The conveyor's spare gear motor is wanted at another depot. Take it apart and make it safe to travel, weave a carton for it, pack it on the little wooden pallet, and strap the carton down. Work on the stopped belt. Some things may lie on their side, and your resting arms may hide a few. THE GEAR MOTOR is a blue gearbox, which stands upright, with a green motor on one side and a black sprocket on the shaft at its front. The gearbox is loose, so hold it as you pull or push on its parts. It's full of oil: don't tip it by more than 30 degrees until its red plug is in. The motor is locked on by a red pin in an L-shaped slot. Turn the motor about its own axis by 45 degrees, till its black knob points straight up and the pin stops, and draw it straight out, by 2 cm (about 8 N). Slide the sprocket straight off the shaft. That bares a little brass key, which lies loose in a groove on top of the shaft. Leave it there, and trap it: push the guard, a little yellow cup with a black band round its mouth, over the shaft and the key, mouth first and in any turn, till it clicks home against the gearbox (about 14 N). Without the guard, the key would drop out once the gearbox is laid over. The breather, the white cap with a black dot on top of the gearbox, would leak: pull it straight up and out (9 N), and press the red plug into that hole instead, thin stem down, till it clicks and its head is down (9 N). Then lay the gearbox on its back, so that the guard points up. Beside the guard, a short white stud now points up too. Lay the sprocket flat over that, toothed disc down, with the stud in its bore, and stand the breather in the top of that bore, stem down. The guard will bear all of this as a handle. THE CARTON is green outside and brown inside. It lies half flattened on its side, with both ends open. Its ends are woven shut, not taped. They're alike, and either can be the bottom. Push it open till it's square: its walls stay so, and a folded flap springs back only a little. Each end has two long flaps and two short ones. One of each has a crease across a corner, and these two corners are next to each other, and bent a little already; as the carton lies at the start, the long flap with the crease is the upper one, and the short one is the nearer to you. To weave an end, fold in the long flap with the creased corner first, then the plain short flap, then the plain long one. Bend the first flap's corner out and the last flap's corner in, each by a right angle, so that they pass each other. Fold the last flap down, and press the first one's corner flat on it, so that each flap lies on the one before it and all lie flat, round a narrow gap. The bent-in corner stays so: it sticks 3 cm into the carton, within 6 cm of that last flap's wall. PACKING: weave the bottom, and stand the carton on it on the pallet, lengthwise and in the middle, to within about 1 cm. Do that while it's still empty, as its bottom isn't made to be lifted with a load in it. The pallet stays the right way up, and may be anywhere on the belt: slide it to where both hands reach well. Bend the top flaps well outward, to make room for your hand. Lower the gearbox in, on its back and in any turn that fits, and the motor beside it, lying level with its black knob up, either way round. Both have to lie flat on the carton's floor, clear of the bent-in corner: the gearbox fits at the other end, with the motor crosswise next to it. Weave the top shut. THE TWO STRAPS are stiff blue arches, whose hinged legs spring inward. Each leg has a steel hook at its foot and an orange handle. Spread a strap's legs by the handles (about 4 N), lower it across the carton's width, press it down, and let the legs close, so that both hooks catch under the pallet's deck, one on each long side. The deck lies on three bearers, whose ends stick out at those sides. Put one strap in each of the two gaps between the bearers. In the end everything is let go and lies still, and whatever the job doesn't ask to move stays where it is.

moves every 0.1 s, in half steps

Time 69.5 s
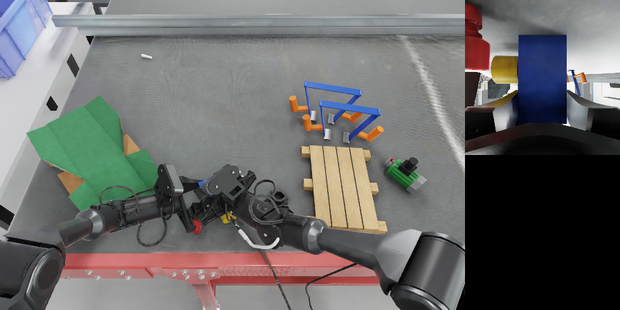C555 R485662341436544563430500429039 L487671338586532540458501591054

R500496500500500502460
R500498500500500500464
R502498500500500500475
R500498500500500500476
R500498500500500500476
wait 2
R500478502506500504490 L498500500500500502490
R500458506509502509490 L498502500500498504490
R497440510515502513490 L496512500497498508490
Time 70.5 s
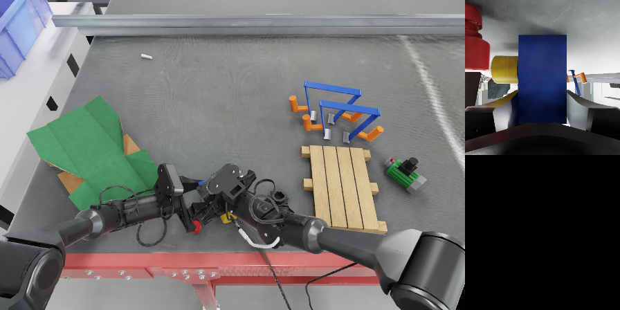C555 R485662341436544563430500429025 L487671338586532540458501591054

R497422514519502517490 L492522499495498510490
R497404516523504522490 L490534497493496514490
R495386518526504526490 L486546497491496517490
R495368522532506530490 L486548497491496515490
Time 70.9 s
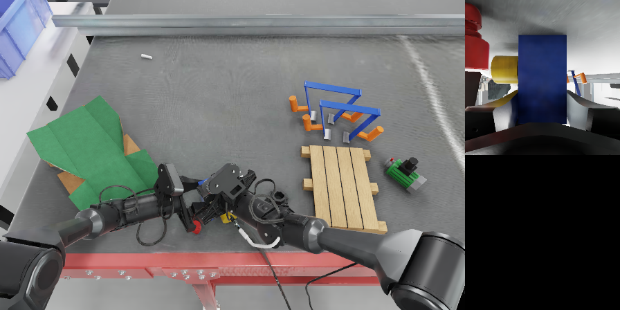C555 R485661341436544563430500429025 L487671338586532539458501591054

R494350524536506534490 L486548495491496515490
R497356522534506532490 L486550495491496515490
R501400512523504522490 L488552493491496515490
R506464494504500502490 L492536493493498512490
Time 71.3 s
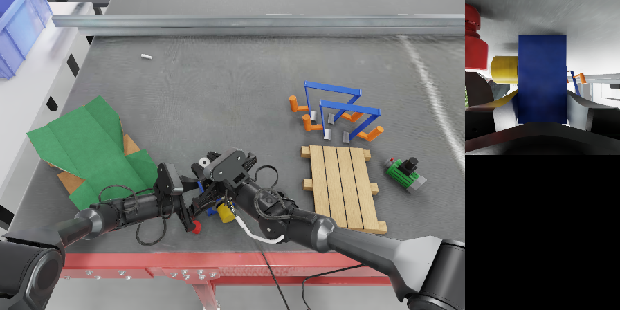C555 R484643344433525570428500431025 L487671339586533540458501591054

R507488486496500494490 L496522496496498506490
R507494480493498491490 L500510496498498502490
R508494476491498491490 L502496496500500498490
R503494480494498496490 L502498496
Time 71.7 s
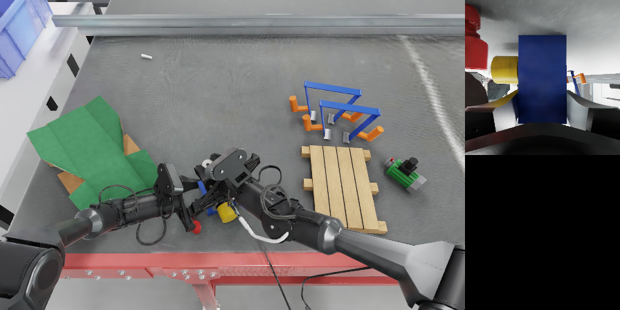C555 R486643343434531569428500431025 L487671339586533540458501591054

R499492486 L502500496
R497492490 L502500496
R497492492 L502500496
R497492492 L502500496
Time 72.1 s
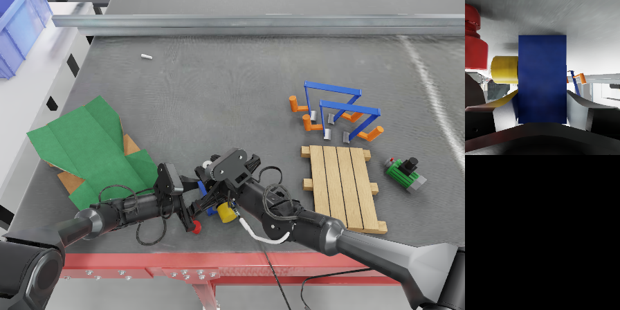C555 R486643342435532569427500431025 L487671339586533540458501591054

R497492492 L502500496
R497494492 L502500496
R496496496
hold
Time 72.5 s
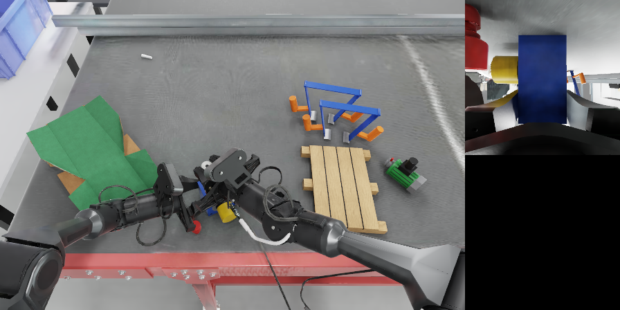C555 R485642341434531568428500430025 L487671339586532540458501591054

hold
hold
R534510504498506498490 L502500498500500500523
R568520508496510496490 L502500498500500500523
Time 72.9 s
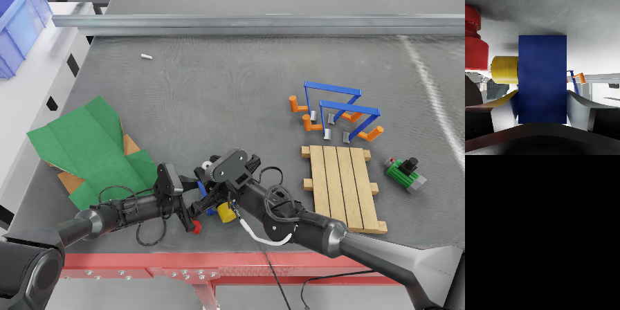C555 R487642341434531569428500431025 L486671338586533540457501590064

R591536512492514493490 L500500498500500500519
R601548517490516493490 L500496502
R599558515490516495490 L488484497
R595564512492516495490 L476474492504500498500
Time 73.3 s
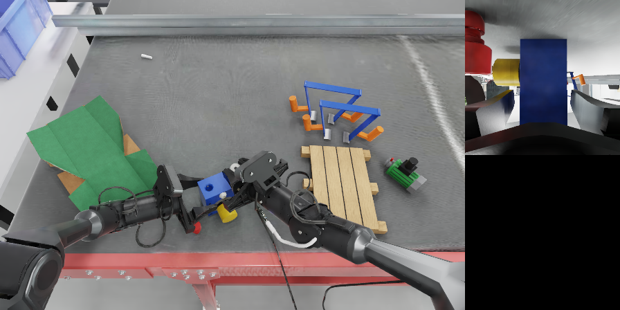C555 R501646343440535572423500436025 L486672338585533540457501590074

R593568512492516495490 L457470481
R591566514494516496490 L446470470
R587564516494516498490 L455482453498496498468
R585566516494514498490 L468492442496488498468
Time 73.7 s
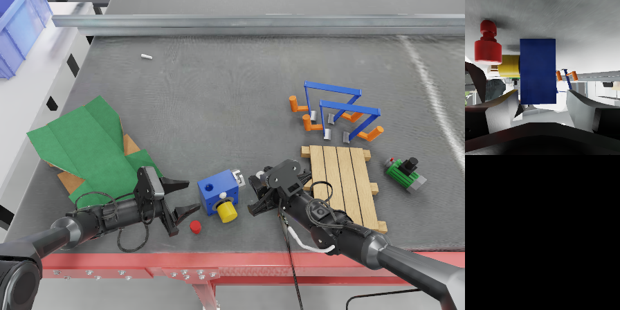C555 R518658344449541576417501444025 L476668334584533544453500589055

R579570513494514500490 L495512424496472498479
R575574511494514500490 L511524419498458500495
R554576508496510500490 L514526435500460502500
R534576504496506500490 L509522454500468502500
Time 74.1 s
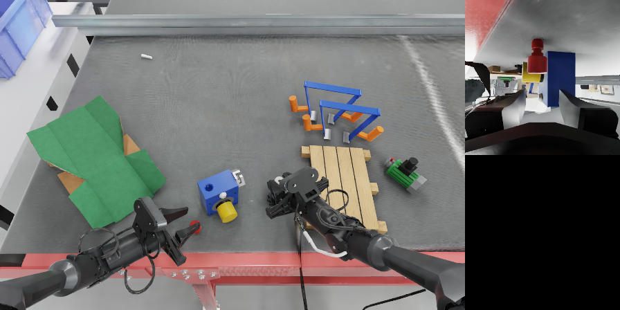C555 R529667346455543578414501450025 L477671321573534559437501577044

R516558501 L505510480500482500500
R508544501 L507502492
R506530500 L508500497
R506524500 L512500495502506500500
